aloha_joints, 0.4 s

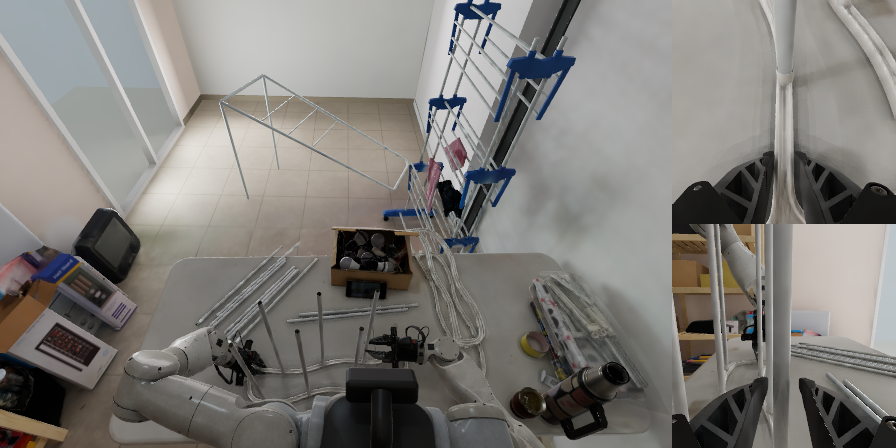R joints -89 -50 63 -91 36 -17 64, 306 -27 139, 4 100 0, 100 -4 0, 27. L joints 156 16 -102 -89 -33 -24 -38, 268 343 13, -1 -53 -85, -100 3 0, 14. Camera -107 80 1196, 68 1 -74, 3 -100 1
[2.728, 0.284, -1.777, -1.553, -0.581, -0.426, -0.655, 0.18, -1.554, -0.881, 1.100, -1.592, 0.623, -0.291, 1.122, 0.32]

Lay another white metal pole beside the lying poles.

[2.728, 0.284, -1.777, -1.553, -0.581, -0.427, -0.655, 0.00, -1.553, -0.883, 1.099, -1.601, 0.621, -0.284, 1.116, 0.00]
